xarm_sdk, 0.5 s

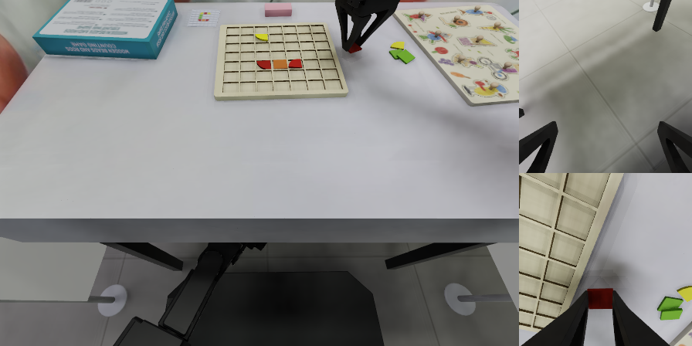R 624 -143 31, -1 -1 -100, 41 -91 1, 23. L 445 44 -377, 68 -37 -63, -56 -82 -12, 99. Base. Camera 217 26 274, 49 0 -87, -1 -100 -1
right.set_servo_cartesian([623.9, -142.9, 30.9, 179.5, 0.9, 24.4])
right.set_gripper_position(196)
left.set_servo_cartesian([444.6, 43.7, -376.7, -169.4, -50.0, -42.5])
left.set_gripper_position(841)
base.move(0.0, 0.0, 0.0)

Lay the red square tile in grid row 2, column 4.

right.set_servo_cartesian([642.1, -97.5, 41.8, 179.1, 0.4, 14.1])
right.set_gripper_position(150)
left.set_servo_cartesian([444.6, 43.9, -376.8, -169.5, -50.0, -42.4])
base.move(0.0, 0.0, 0.1)
